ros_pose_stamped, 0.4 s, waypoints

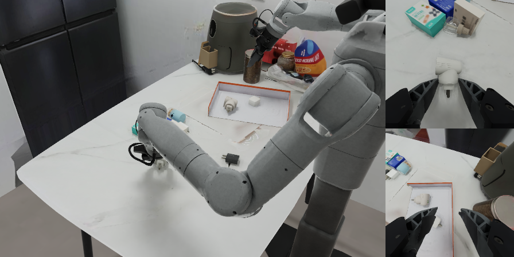R 483 -376 166, 47 17 -87, 34 -94 0, 52. L 490 211 28, 24 -35 -90, -81 -58 1, 41. Camera -123 860 817, 48 -65 -59, -80 -59 0
right_pose: {position: {x: 0.4831, y: -0.3757, z: 0.1661}, orientation: {x: -0.952, y: -0.165, z: -0.255, w: 0.044}}
right_gripper: {position: 0.0522}
left_pose: {position: {x: 0.4895, y: 0.2105, z: 0.0279}, orientation: {x: 0.868, y: -0.446, z: 0.193, w: 0.102}}
left_gripper: {position: 0.0411}

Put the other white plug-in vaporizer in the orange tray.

right_pose: {position: {x: 0.4831, y: -0.3758, z: 0.1660}, orientation: {x: -0.952, y: -0.165, z: -0.255, w: 0.045}}
right_gripper: {position: 0.0534}
left_pose: {position: {x: 0.4907, y: 0.2111, z: 0.0940}, orientation: {x: 0.868, y: -0.446, z: 0.194, w: 0.100}}
left_gripper: {position: 0.0226}
